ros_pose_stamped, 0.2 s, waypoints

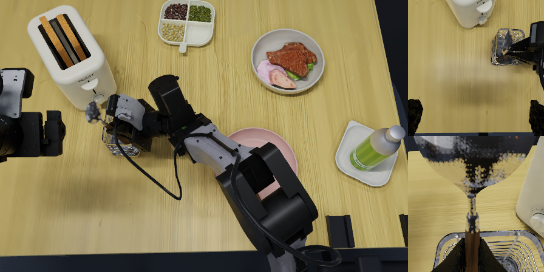R 360 169 108, 9 91 -40, 99 -11 -3, 12. L 276 249 308, 45 -2 -89, -2 -100 1, 94. Camera 40 -28 873, 36 -1 -93, -2 -100 0
right_pose: {position: {x: 0.3597, y: 0.1688, z: 0.1084}, orientation: {x: -0.627, y: -0.555, z: -0.399, w: 0.373}}
right_gripper: {position: 0.0122}
left_pose: {position: {x: 0.2758, y: 0.2493, z: 0.3083}, orientation: {x: 0.973, y: -0.007, z: 0.230, w: 0.007}}
left_gripper: {position: 0.0940}

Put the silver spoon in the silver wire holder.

right_pose: {position: {x: 0.3610, y: 0.1706, z: 0.1149}, orientation: {x: -0.619, y: -0.557, z: -0.407, w: 0.375}}
right_gripper: {position: 0.0000}
left_pose: {position: {x: 0.2757, y: 0.2492, z: 0.3084}, orientation: {x: 0.973, y: -0.007, z: 0.230, w: 0.007}}
